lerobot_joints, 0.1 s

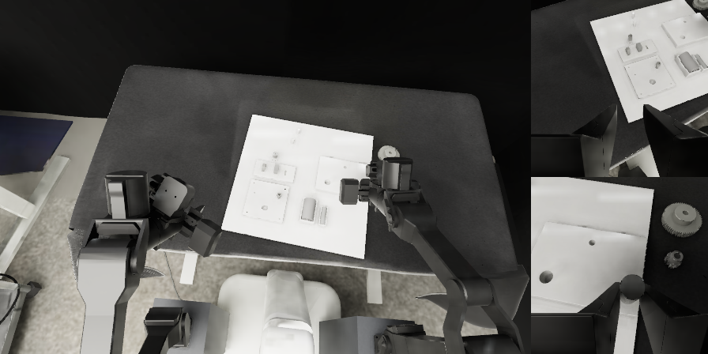R joints 8 88 50 -12 3 3, 390 -204 77, 64 3 -77, 6 -100 1, 13. L joints 5 52 63 -62 22 25, 234 206 237, 61 -32 -72, -46 -89 0, 22. Camera 19 55 854, 43 2 -90, 8 -100 2
{"right_j1.pos": 8.1, "right_j2.pos": 87.5, "right_j3.pos": 49.6, "right_j4.pos": -12.1, "right_j5.pos": 3.2, "right_j6.pos": 3.3, "right_grip.pos": 15, "left_j1.pos": 4.6, "left_j2.pos": 51.9, "left_j3.pos": 62.8, "left_j4.pos": -61.9, "left_j5.pos": 21.6, "left_j6.pos": 24.5, "left_grip.pos": 25}

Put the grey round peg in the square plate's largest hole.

{"right_j1.pos": 17.2, "right_j2.pos": 86.8, "right_j3.pos": 49.4, "right_j4.pos": -12.8, "right_j5.pos": 3.2, "right_j6.pos": 3.9, "right_grip.pos": 8, "left_j1.pos": 4.6, "left_j2.pos": 51.9, "left_j3.pos": 62.8, "left_j4.pos": -61.9, "left_j5.pos": 21.6, "left_j6.pos": 24.5, "left_grip.pos": 25}
